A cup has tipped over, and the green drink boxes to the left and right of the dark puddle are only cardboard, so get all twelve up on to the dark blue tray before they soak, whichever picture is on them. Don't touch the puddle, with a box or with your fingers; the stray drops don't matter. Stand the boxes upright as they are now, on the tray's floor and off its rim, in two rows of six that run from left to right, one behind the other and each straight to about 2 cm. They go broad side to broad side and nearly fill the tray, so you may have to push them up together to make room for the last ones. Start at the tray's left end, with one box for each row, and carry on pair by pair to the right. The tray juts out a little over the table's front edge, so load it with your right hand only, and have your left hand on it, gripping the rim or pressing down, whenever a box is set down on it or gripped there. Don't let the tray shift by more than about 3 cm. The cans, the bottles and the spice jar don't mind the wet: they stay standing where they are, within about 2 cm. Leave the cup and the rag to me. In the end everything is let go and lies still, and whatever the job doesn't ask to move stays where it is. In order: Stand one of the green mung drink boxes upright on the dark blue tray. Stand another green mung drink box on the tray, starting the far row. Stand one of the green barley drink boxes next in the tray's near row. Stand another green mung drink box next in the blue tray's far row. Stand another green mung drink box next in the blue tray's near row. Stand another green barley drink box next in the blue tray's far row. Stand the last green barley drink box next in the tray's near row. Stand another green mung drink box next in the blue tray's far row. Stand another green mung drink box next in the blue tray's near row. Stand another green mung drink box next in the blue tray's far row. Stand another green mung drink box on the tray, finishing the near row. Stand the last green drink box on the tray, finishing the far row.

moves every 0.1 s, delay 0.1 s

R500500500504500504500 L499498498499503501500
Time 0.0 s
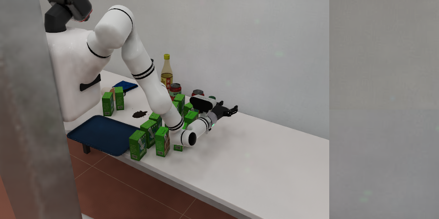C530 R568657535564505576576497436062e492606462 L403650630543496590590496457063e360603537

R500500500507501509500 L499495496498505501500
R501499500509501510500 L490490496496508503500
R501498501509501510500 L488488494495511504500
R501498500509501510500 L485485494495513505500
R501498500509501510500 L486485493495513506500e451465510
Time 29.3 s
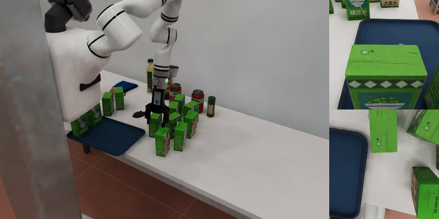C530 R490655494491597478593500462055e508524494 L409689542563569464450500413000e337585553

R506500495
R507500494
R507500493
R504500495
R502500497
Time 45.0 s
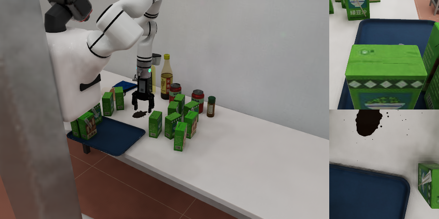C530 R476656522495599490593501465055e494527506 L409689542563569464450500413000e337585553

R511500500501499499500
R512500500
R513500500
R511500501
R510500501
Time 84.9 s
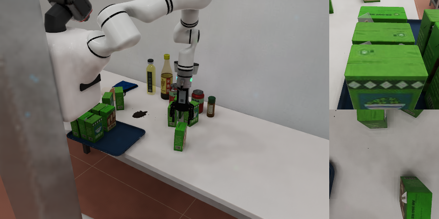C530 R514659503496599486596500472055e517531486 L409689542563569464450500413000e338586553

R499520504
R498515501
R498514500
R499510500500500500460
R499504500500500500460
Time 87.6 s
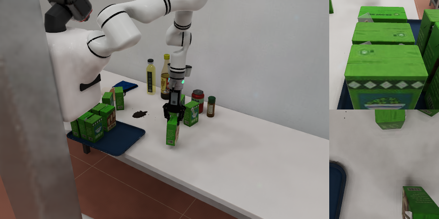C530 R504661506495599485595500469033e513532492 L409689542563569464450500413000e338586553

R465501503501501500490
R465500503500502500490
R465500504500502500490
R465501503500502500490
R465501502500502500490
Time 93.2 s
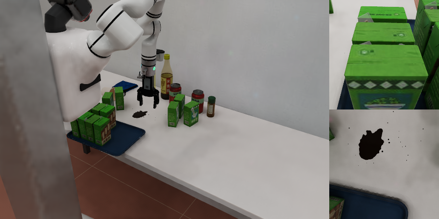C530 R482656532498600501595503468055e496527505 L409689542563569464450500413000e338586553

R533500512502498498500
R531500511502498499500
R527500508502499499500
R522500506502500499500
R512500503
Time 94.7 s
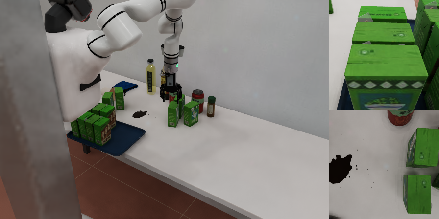C530 R505655541502600507597500475055e507533499 L409689542563569464450500413000e338586553

hold
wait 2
R501507506
R503513513
R503519516
R502522516
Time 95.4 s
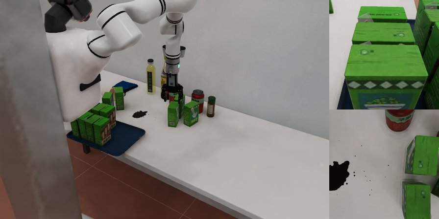C530 R507658545502600508597500475055e507537500 L409689542563569464450500413000e338586553

R501524512
R499525507
R498517502
R497512501
R499510502
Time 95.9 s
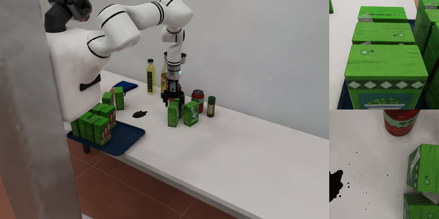C530 R508667550502600507597500475055e505549504 L409689542563569464450500413000e338586553

R499507501500500500460
R498503499500500500460
R498500499500500500460
R499500499500500500467
R500500500500500500468
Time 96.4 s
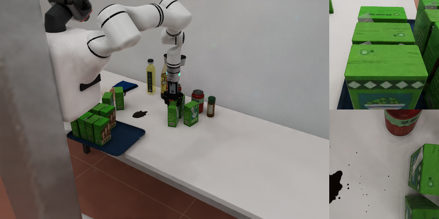C530 R508669550502600507597500475033e504551504 L409689542563569464450500413000e338586553

R500499500500500500468
R500495500500500500468
R500491500
R501483502
R502478502
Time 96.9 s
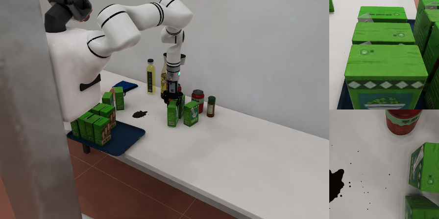C530 R507667550502600507597500475033e505549504 L409689542563569464450500413000e338586553

R502484502
R501493502
R499498501
R500499502
R500499502
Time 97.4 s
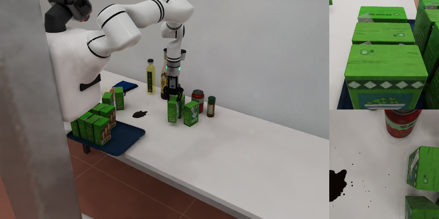C530 R508663550502600507597500475033e505545503 L409689542563569464450500413000e338586553

hold
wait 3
R489499497
R478499493
R470500490499501500490
R470499491500502499490
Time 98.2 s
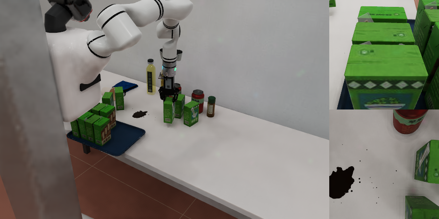C530 R502663548501600507596501473033e503542504 L409689542563569464450500413000e338586553

R468499491500503499490
R467500489500503500490
R468500490500503500490
R468500489500503500490
R467500490500504500490
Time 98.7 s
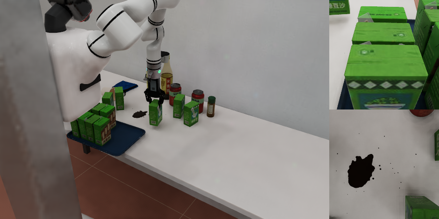C530 R486663543502600507594500465034e494535509 L409689542563569464450500413000e338586553

R467500490500504499490
R467500490500504500490
R466500489500504501490
R467501488501505502490
R468501488501504502490
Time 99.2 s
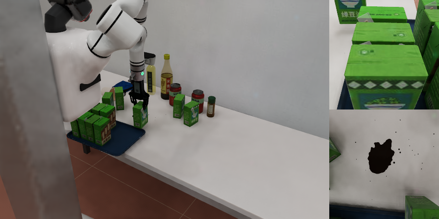C530 R469663538501600507589502455035e479530513 L409689542563569464450500413000e338586553

R468501488501503502490
R468500489501502502490
R481500492
R484502494501500501490
R482503495
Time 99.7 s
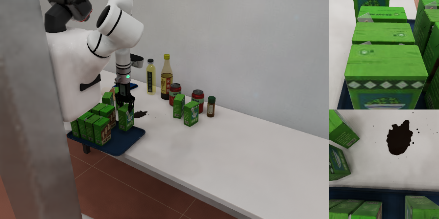C530 R456663534498600509587506450035e465528514 L409689542563569464450500413000e338586553

R480503493501500501490
R489501496
R494505499
R496508502
R495509502
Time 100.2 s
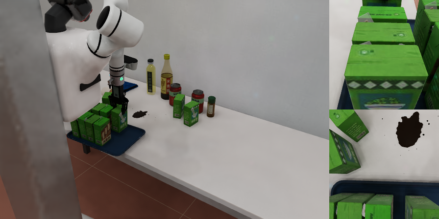C530 R449664533497599511586508450035e458529514 L409689542563569464450500413000e338586553

R495508501
R496507501
R497507501
R496507500
R497505499
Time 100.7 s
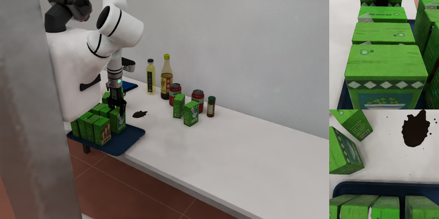C530 R446667534497599511586508450035e456532515 L409689542563569464450500413000e338586553

R500503498499500500514
R502501499499500500510
R501501499500500500508
R501501499
R502501498
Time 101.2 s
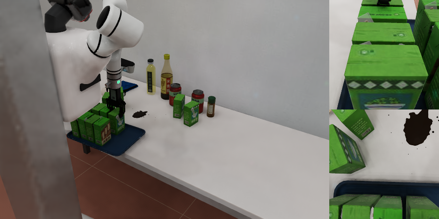C530 R446668534496599511586509450044e456533515 L409689542563569464450500413000e338586553

R502501498
R502501499
hold
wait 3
R500492500
R500484500
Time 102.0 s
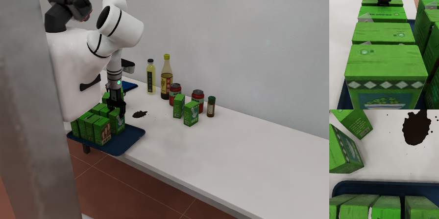C530 R446668534497599510586508450044e456532515 L409689542563569464450500413000e338586553

R499476502
R498474503
R498477514503495498512
R497481526505489497512
R496488535507485496509
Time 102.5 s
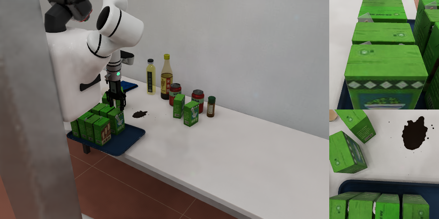C530 R446658536498599511589507454050e457525513 L409689542563569464450500413000e338586553

R497494537507485496500
R496498536507484496500
R497499536508484496500
R497500534508484497500
R497500535508484497500
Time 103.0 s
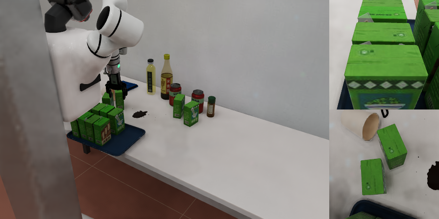C530 R446656554501597524598504482056e457526513 L409689542563569464450500413000e338586553

R497500533508485498500
R497499528507487499500
R498500522505490499500
R498500513503495500500
R497500510502496500500
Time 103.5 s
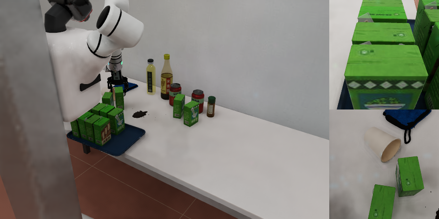C530 R445656568498594535600501504056e459531515 L409689542563569464450500413000e338586553

R497499511503495500500
R497499512503495501500
R498499509502495500500
R498499509502497500500
R499498509502497500500
